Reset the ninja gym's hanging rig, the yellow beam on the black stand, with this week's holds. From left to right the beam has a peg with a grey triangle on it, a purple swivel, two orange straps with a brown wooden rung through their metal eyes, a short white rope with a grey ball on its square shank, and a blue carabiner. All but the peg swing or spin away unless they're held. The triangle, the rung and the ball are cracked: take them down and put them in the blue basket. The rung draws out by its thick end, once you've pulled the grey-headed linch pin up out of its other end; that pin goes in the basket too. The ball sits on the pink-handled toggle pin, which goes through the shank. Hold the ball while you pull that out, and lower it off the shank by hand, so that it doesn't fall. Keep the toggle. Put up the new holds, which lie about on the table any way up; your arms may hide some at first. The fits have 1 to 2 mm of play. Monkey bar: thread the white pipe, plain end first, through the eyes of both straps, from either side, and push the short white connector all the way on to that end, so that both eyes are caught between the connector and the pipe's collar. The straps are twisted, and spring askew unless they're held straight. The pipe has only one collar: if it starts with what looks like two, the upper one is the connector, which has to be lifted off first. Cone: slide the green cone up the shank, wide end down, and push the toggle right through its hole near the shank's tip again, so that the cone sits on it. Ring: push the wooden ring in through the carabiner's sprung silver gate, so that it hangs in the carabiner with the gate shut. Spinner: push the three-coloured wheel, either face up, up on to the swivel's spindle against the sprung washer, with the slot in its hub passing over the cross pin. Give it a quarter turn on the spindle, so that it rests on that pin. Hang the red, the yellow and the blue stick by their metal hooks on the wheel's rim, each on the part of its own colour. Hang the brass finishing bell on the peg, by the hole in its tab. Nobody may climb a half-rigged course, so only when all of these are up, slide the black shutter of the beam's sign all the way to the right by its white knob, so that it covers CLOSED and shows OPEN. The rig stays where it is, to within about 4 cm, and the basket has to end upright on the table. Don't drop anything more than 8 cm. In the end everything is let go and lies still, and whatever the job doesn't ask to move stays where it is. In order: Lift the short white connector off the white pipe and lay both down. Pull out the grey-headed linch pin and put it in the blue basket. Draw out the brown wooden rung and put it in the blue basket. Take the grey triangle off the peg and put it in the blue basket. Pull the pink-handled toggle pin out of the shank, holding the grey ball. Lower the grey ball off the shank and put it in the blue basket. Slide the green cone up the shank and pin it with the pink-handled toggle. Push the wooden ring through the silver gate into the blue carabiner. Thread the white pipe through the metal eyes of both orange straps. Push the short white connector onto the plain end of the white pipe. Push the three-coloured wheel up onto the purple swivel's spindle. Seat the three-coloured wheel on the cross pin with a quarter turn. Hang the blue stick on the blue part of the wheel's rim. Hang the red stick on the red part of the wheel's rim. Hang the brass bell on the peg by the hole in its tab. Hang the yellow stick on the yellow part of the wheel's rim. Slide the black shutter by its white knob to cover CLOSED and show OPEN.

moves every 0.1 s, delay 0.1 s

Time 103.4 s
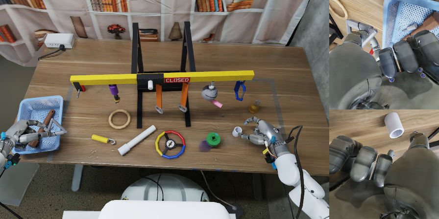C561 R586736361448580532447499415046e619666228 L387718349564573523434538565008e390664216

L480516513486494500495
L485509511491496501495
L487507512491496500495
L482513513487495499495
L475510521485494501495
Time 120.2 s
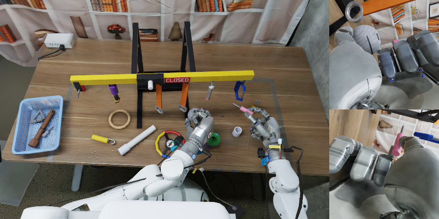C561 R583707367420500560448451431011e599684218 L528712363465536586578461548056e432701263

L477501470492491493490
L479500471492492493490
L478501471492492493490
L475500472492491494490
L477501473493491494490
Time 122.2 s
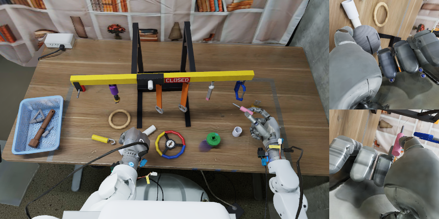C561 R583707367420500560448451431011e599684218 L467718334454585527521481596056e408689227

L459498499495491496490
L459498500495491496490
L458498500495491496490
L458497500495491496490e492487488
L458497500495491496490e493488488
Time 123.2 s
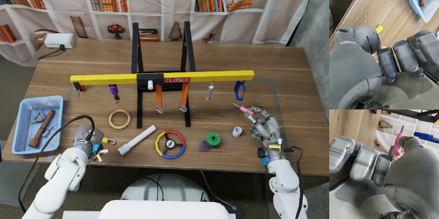C561 R583707367420500560448451431011e599684218 L430720331467594495492503600056e398677219

L456500500494491496490
L456499502495491497490
L457500504496492497490e487488505
L459501507496493497490e484486508
L459500508496493499490
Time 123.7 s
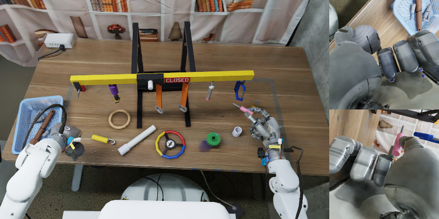C561 R583707367420500560448451431011e599684218 L412722331476595481480515597056e394673221

L461501511497494499490
L463501514498496498490
L465501515498496498490e484485516
L465500519498497499490e482483519
L466501521498498500490
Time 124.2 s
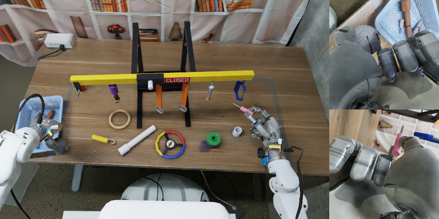C561 R583707367420500560448451431011e599684218 L395723337480594474474521594056e388668228

L466501522499498500490
L468501522500498499490
L469502522499498499490
L469503522e488485524
L471509522499498499490e490486523
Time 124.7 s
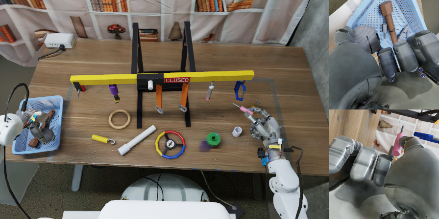C561 R583707367420500560448451431011e599684218 L379723348482594472472522593056e382664238

L471516519
L482513511
L492518506
L497523505
L498524501
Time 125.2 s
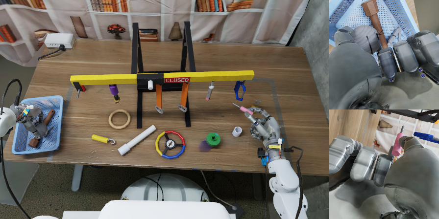C561 R583707367420500560448451431011e599684218 L370731354483594471470523593056e380661245

L500519500
L501515501
L501513501
L501511500
L501510500
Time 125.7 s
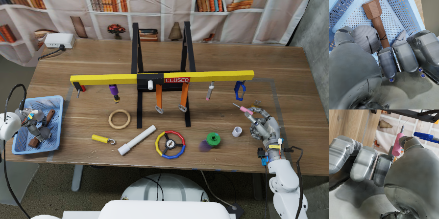C561 R583707367420500560448451431011e599684218 L370739354482594471470524593056e381662246

L501509500
L501508501
L501508501
L501507501
L501504500
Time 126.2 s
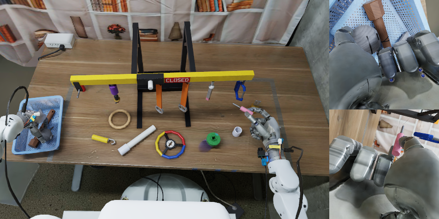C561 R583707367420500560448451431011e599684218 L370742354483594470471524593056e381663247

hold
hold
hold
L501501501500500499526
L501501501500500500526
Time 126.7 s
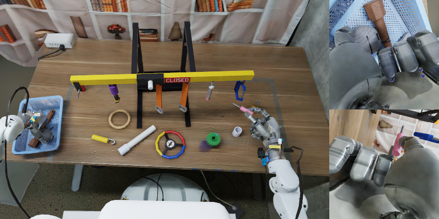C561 R583707367420500560448451431011e599684218 L370743354483594470470524593059e381663247

L501500500500500500517
hold
hold
hold
hold
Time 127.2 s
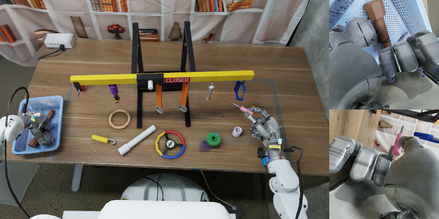C561 R583707367420500560448451431011e599684218 L370743354483594470470524592077e381663247

L500484500
L500469500
L499460503
L499459503
L512468501503503504500
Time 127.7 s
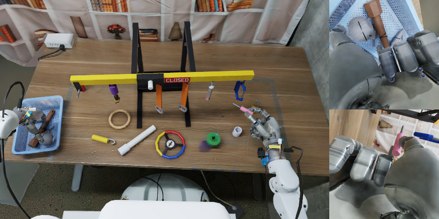C561 R583707367420500560448451431011e599684218 L371730353484594470470525592077e381661245

L524477500505505506500
L536491496505507506500
L538499495505507507500
L541502496505508507500
L543503495505508507500
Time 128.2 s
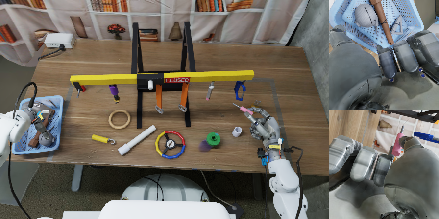C561 R583707367420500560448451431011e599684218 L385724353469593481478512597077e382662239

L542503495505508506500
L543504494505508506500
L542504494504508506500
L544505494504508506500
L542504494504508507500
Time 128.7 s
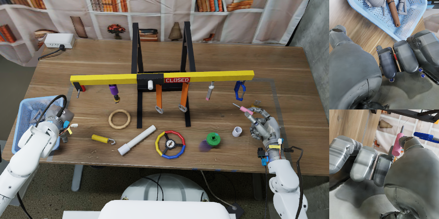C561 R583707367420500560448451431011e599684218 L403724352455589495489500599077e383665236

L544505493504509506500
L544505494504509506500
L543505494504508506500
L543505494504508506500
L543505494504508506500
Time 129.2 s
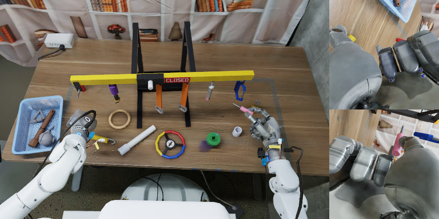C561 R583707367420500560448451431011e599684218 L422725350444582510503490599077e385669238

L543506494504508506500
L544506493504508506500
L544506493504508506500
L543506493503508506500
L543506493503508506500
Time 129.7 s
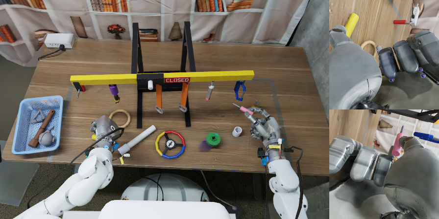C561 R583707367420500560448451431011e599684218 L441725348435572526518482597077e392679241

L542506494504508506500
L541508494504508506500
L540508493503507507500
L540507494503507507500e528521495
L541507494504508507500e528518495
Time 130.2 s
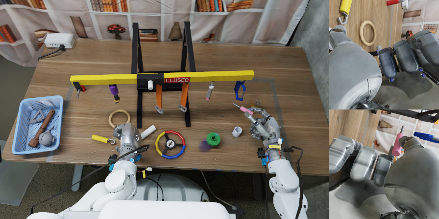C561 R583707367420500560448451431011e599684218 L460726346431560540532476591077e404689241

L540507494504508507500
L540507493503508507500
L540506495504508507500
L540506495504508507500
L540506494504508507500e523511501
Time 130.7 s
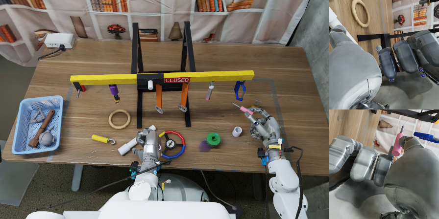C561 R583707367420500560448451431011e599684218 L481727344430545556549473583077e416696242

L540505495504508507500e523510503
L540506494504507508500
L539505495505508508500
L540506495504508507500
L539505496505508508500e515506523
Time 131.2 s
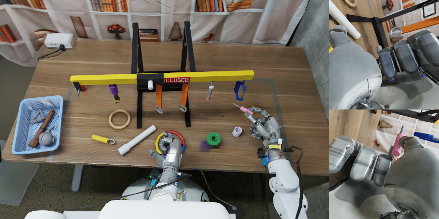C561 R583707367420500560448451431011e599684218 L497728342432532566561473575077e426700245

L540504496505508508500e515505528
L540502497506508508500
L540502496506508508500
L538504495505508508500e519502525
L538504495505508508500e518501530
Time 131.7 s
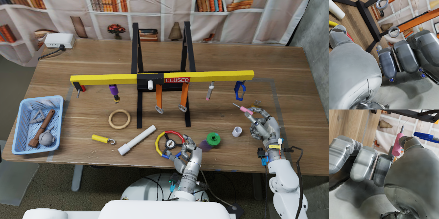C561 R583707367420500560448451431011e599684218 L516729340438517577573475564077e435702254

L539501498506508509500
L540501497506508509500
L539503496506508508500e523497525
L537503496505508508500e523495529
L538500498507508509500
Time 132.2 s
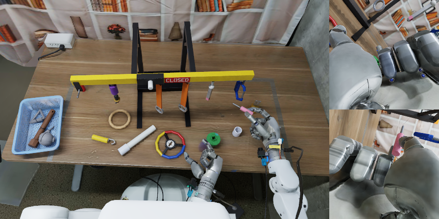C561 R583707367420500560448451431011e599684218 L535730338447502585583481552077e446701265

L538500497507508508500
L538504496506508508500e527492520
L536504497506508509500e528490523
L536499499507508508500
L521501499504504505500
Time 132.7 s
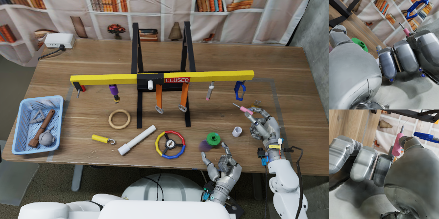C561 R583707367420500560448451431011e599684218 L554730337460487591591487539077e458698273

L513509502503503504500
L512514506503503504500e516492512
L510513506502503504500e515491514
L505507507503502503500
L499510507
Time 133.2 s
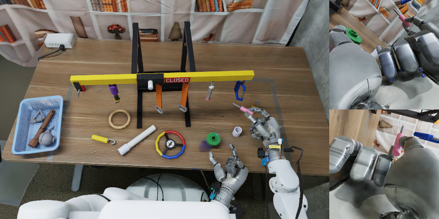C561 R583707367420500560448451431011e599684218 L559735338464482592593491535077e465695276

L498511506
L498509505
L499507503e504497505
L498507504e504497505
L499505505
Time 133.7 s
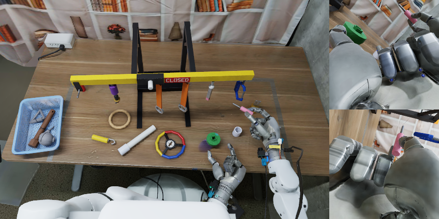C561 R583707367420500560448451431011e599684218 L559739341464482592593491535077e467695277

L498506504
L499504502
L500502500
hold
hold
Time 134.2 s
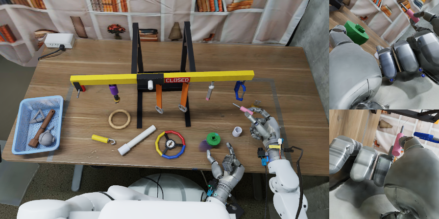C561 R583707367420500560448451431011e599684218 L558740342464481592593491535077e466694278

L496504506501507500500
L491506513501513500500
L489505513502508501500
L493500512502504500500
L498499509500505499500e493493517
L494501513500504501500e492492519
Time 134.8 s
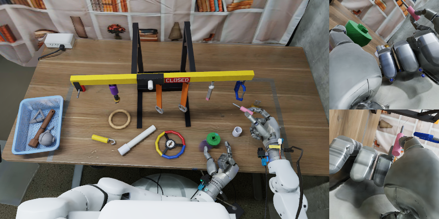C561 R583707367420500560448451431011e599684218 L556743346477482596597491522077e459694284

L497498509502502501500
L499499505
L498501506
L498500508
L497500510
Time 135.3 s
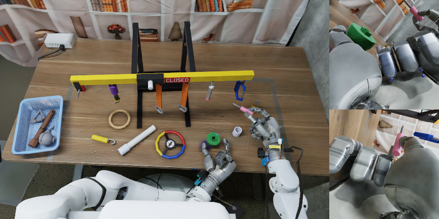C561 R583707367420500560448451431011e599684218 L555742349479480596598491519077e457692288

L496500510
L496501508e500496508
L496501506e500496507
L499498503
hold
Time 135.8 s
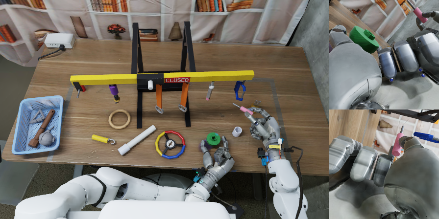C561 R583707367420500560448451431011e599684218 L554743352479480596598491520077e457691290

hold
hold
L500500500500500500460
L500500500500500500460
L500500500500500500483
L500500500500500500484
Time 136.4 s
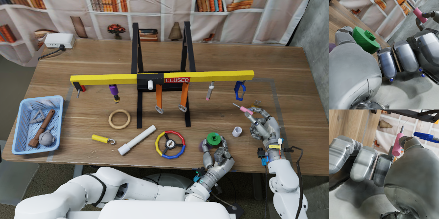C561 R583707367420500560448451431011e599684218 L554743352479480596598491520055e456691291

L500500500500500500484
L500500500500500500484
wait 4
R495495495504501495492 L499485500497501499490
R490491490508502489492 L497470499495501499490
R490494491506502493492 L499471501497501498490
R490495490507502493492 L499480501494501497490
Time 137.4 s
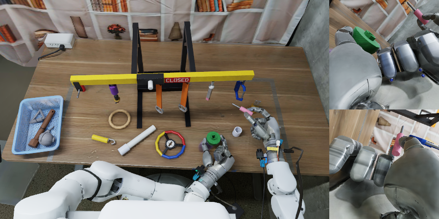C561 R580705365422503562442462429011e597684216 L553735352480485597598491519055e451689296

R489491487510502488492 L494488500489501498490
R487491485510503487492 L493486500486502497490
R488492485510503487492 L494484500485502496490
R487491486510503488492 L493485500484502496490
R488491486510503488492 L492485501483502495490
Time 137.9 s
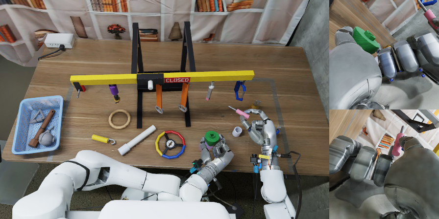C561 R574699359427510567432491427011e593685212 L549733351482512598598493519055e440684302

R488491486510503487492 L492484502483502494490
R488491486511503487492 L492484503484502493490
R489491486511503487492 L492484503484502493490
R489491486510503487492 L491485503484502493490
R495495492506502493492 L492484504485502492490e473489501
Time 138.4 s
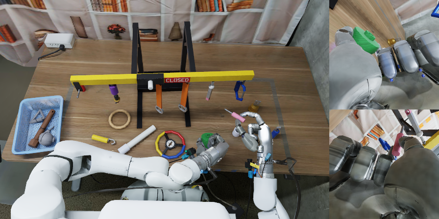C561 R568694352433515573431523432011e589686210 L545729349488545589598490518055e427677307

R500499497 L492486505485501491490e474490499
L491487505484500490490
L491488505485501490490
L492487507486500490490
L492489506486500490490
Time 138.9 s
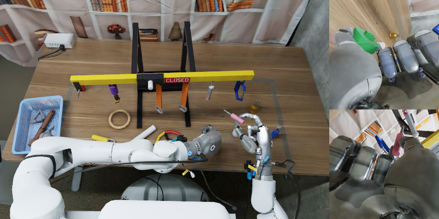C561 R568693351434514574430525433011e588686209 L541726349499571571596481520055e415672306

L493489506486500489490
L492490507486499489490
L492491508487498489490
L491493509487498488490
L492495508486498488490
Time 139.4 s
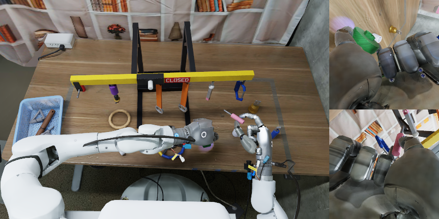C561 R568693351434514574430525433011e587686209 L539721348516586549591467527055e407668304

L491497508487497488490
L492497508488497488490
L493499506487497488490
L493498507487496488490
L493499507487496487490
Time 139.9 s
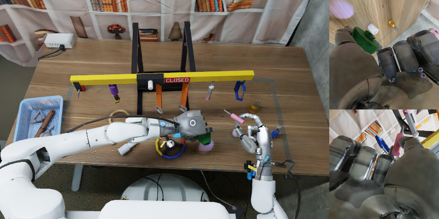C561 R568693351434514574430525433011e587686209 L537719350535590527580456540055e403668300

L494500507488495487490
L494501507488495487490
L496501505488494487490
L496502506489494487490
L497502505489493487490
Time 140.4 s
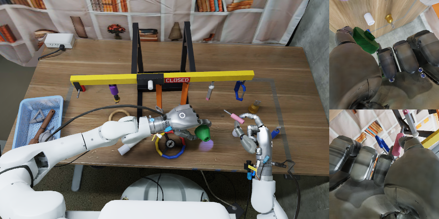C561 R568693351434514574430525433011e587686209 L536717352555583512564449557055e402671296

L497501506489493487490
L499501505489493486490
L500501505489492486490e506517486
L500502504489491487490e507518484
L501501504490491486490
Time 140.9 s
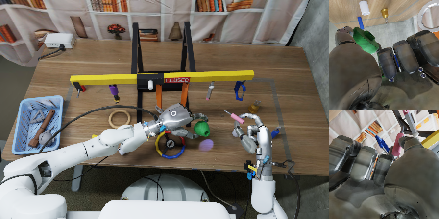C561 R568693351434514574430525433011e587686209 L536717354572569505543449575055e404677291

L501502505490490486490
L501503505490490487490
L502503505490490488490
L503502505490489488490
L503502505491488487490
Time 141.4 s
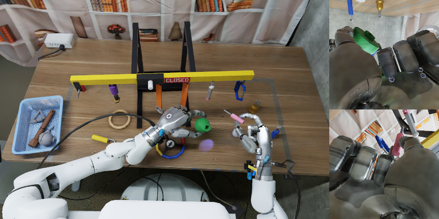C561 R568693351434514574430525433011e587686209 L537717357585551508517457589055e409685284

L503502504491488487490
L504503505491488488490
L504502505491487489490
L504502505491487489490
L504502505491487489490
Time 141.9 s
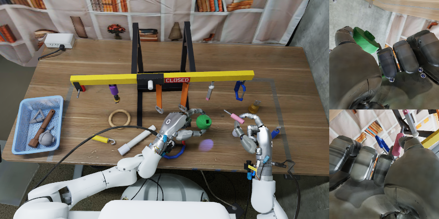C561 R568693351434514574430525433011e587686209 L539717359591534521489471595055e418694275

L505502506491486490490
L505502506491485490490e532518471
L505502505491485490490e536517468
L503503507490484490490
L502504508491485491490
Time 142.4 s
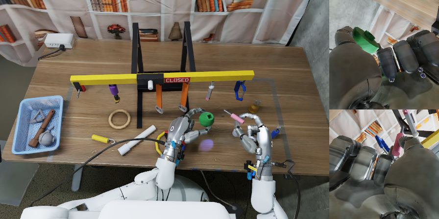C561 R568693351434514574430525433011e587686209 L542717362589523540461491592055e433700264

L504502507492486492490
L503503508493487494490e542504473
L502502509494488494490e544502472
L497506516494487494490
L495507520496488497490
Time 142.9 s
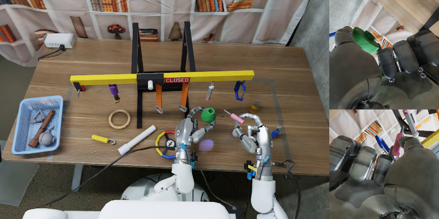C561 R568693351434514574430525433011e587686209 L545718367581518556442506581055e451702255

L497503518497491498490
L497501515499494499490e526495493
L497501513500496500490e524495491
L494506510498496499490
L494506509498496500490
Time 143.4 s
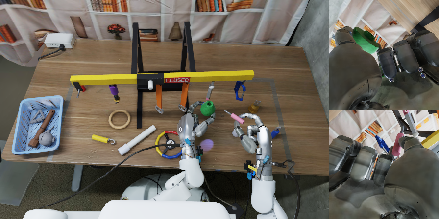C561 R568693351434514574430525433011e587686209 L544718374575518563435509575055e463700254

L497501508500497500490
L498500509
L498501509500497501490
L498500505
L499499502
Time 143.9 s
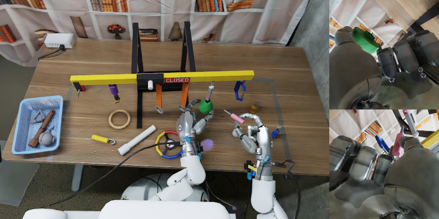C561 R568693351434514574430525433011e587686209 L544718377573519566432510573055e465700256

L498501501
hold
hold
hold
hold
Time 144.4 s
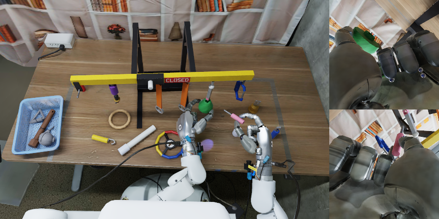C561 R568693351434514574430525433011e587686209 L543718377572519566432509572055e465700256

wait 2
L499497498499502500490
L499495497498503501490
L498494497498503501490
L498494498
L499493498
L499494499500501500490e500500494
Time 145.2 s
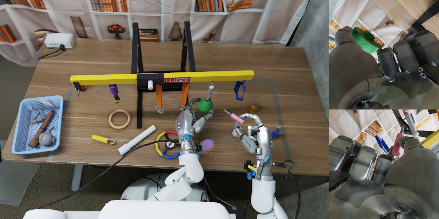C561 R568693351434514574430525433011e587686209 L543715376575521563434510575055e463700254

L500494499500502500490
L499494500
L499493500500501499490
L499494499
L499495498499502500490
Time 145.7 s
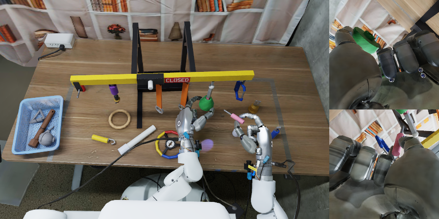C561 R568693351434514574430525433011e587686209 L543712376576520562436510576055e463700252

L500495498
Re501500500 L500497498e497501500
L501497497499500499490
L501495497498501499490
L502493497
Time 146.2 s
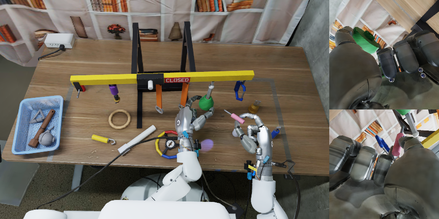C561 R568693351434514574430525433011e588686209 L543710376577521560437512577055e462701251

Re500500500 L501496497e498501499
L502497496498501499490
L501495496497501499490
Re500500500 L501495497e497501500
L502496497
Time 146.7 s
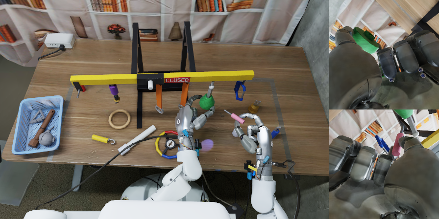C561 R568693351434514574430525433011e588686209 L543708375578522559438515577055e461701250

L502496497499501499490
Re500500500 L501495498e499500500
L501495497498500499490
L502497497
Re500500500 L503496497e498500500
